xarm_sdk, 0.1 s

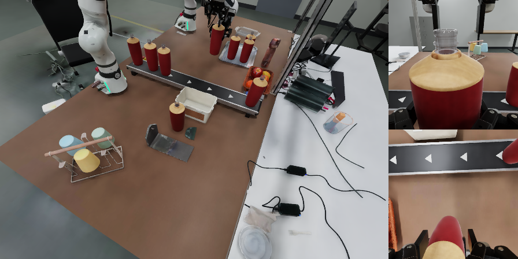R 481 -99 374, 0 -2 -100, -100 -2 0, 60. L 491 -43 278, 3 -97 -26, -100 -4 1, 78. Camera 835 -1113 772, -22 55 -81, 89 45 6
right.set_servo_cartesian([480.6, -99.2, 373.6, 179.9, -1.2, -88.6])
right.set_gripper_position(577)
left.set_servo_cartesian([491.1, -43.5, 277.9, 178.5, -75.1, -86.5])
left.set_gripper_position(747)

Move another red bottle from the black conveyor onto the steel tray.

right.set_servo_cartesian([453.6, -125.7, 371.0, 180.1, -0.1, -88.4])
left.set_servo_cartesian([500.1, 2.8, 290.9, 178.8, -75.4, -86.3])
left.set_gripper_position(364)
